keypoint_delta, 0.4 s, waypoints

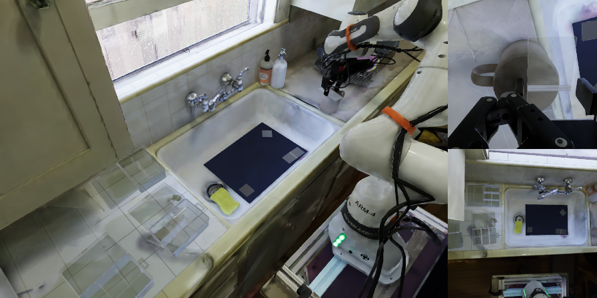R 484 756 1074, 0 100 -1, -87 0 -49, 61. Camera 868, 0 73 69, 100 0 0

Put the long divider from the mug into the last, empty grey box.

R479463490513495508505503504
